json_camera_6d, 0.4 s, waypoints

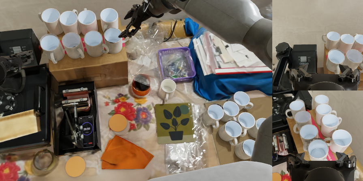R -54 -248 869, -60 15 79, 23 -91 35, 89. L -397 -128 748, -9 -42 90, 99 -11 5, 89. Camera 1087, 0 -42 -91
{"right": {"position": [-0.054, -0.248, 0.869], "rotation": [-0.766, -0.394, -0.508, 0.233, -0.907, 0.352], "gripper": 0.089}, "left": {"position": [-0.397, -0.128, 0.748], "rotation": [-0.077, -0.901, -0.426, 0.993, -0.109, 0.050], "gripper": 0.089}}

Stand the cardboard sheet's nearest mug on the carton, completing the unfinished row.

{"done": true}
